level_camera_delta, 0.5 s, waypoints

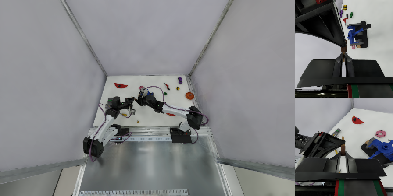R -107 745 391, -78 30 56, 63 36 69, 15. L -146 754 412, 81 33 49, -19 93 -30, 5. Camera 970, -2 87 49, 100 2 0

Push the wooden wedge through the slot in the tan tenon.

R500501500500500500485 L500500500500500500530
